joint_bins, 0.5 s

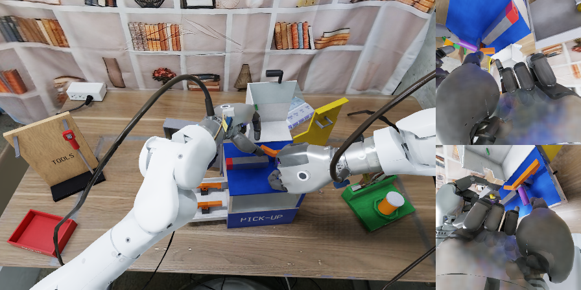R joints -7 -70 -39 -130 -74 60 0, 457 -89 258, 71 7 -70, 9 -100 0, 32, tips -56 -136 238, -53 -176 237, -21 -135 138, -1 -137 134, 13 -143 127. L joints 32 30 38 -135 55 42 -55, 511 -25 288, 3 -41 -91, 100 9 0, 29, tips -64 146 218, -64 185 218, -33 154 123, -15 157 118, 1 164 112. Camera 107 65 789, 63 0 -78, 0 -100 0

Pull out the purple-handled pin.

127 134 124 135 115 128 121 92 128 128 128 128 128 128 128 128 128 128 128 128 128 128 128 128 128 128 128 128 128 128 84 128 128 128 128 128 128 128 128 128 128 128 128 128 128 128
